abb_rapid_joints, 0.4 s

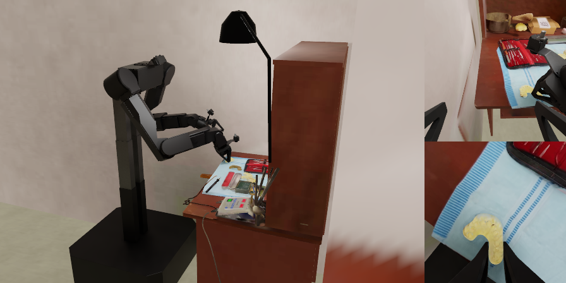R joints -33 -3 61 -74 -26 -19 70, 425 127 15, 31 26 -92, 65 -76 0, 17. L joints -22 -6 3 123 5 1 -31, 333 241 124, 93 3 -35, 2 -100 -2, 100. Camera 1010 -1656 804, -33 88 -34, 93 35 0
T_ROB_R: MoveAbsJ [-32.9,-3.1,61.4,-73.6,-25.9,-19.1,69.7], vmax, fine, tool0;
T_ROB_R: g_MoveTo 16.6;
T_ROB_L: MoveAbsJ [-22.1,-5.8,3.0,122.8,5.2,1.3,-31.5], vmax, fine, tool0;
T_ROB_L: g_MoveTo 99.5;

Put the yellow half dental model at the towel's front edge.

T_ROB_R: MoveAbsJ [-33.2,-2.7,61.2,-73.8,-26.4,-18.7,69.1], vmax, fine, tool0;
T_ROB_R: g_MoveTo 28.6;
T_ROB_L: g_MoveTo 99.3;
